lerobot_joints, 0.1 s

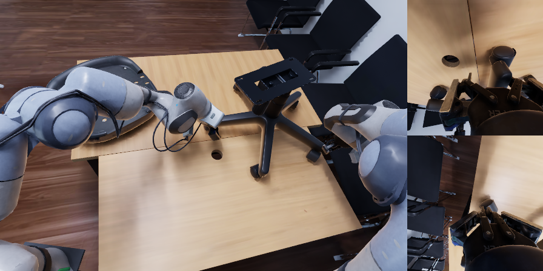R joints 3 25 -23 -120 23 146 -66, 568 -587 83, 9 3 -100, -50 87 -2, 14. L joints -9 53 -32 -94 24 167 33, 617 -108 59, 24 -45 -86, 96 23 14, 88. Camera 13 -8 912, 54 -4 -84, 11 -99 12
{"right_j1.pos": 3.2, "right_j2.pos": 24.6, "right_j3.pos": -23.0, "right_j4.pos": -119.8, "right_j5.pos": 23.4, "right_j6.pos": 145.5, "right_j7.pos": -66.3, "right_grip.pos": 16, "left_j1.pos": -8.8, "left_j2.pos": 52.6, "left_j3.pos": -31.5, "left_j4.pos": -93.7, "left_j5.pos": 24.0, "left_j6.pos": 166.6, "left_j7.pos": 33.1, "left_grip.pos": 100}

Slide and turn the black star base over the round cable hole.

{"right_j1.pos": 0.7, "right_j2.pos": 31.2, "right_j3.pos": -18.8, "right_j4.pos": -109.8, "right_j5.pos": 25.1, "right_j6.pos": 141.6, "right_j7.pos": -72.4, "right_grip.pos": 16, "left_j1.pos": -9.1, "left_j2.pos": 45.1, "left_j3.pos": -30.3, "left_j4.pos": -105.0, "left_j5.pos": 19.5, "left_j6.pos": 167.4, "left_j7.pos": 22.7, "left_grip.pos": 100}
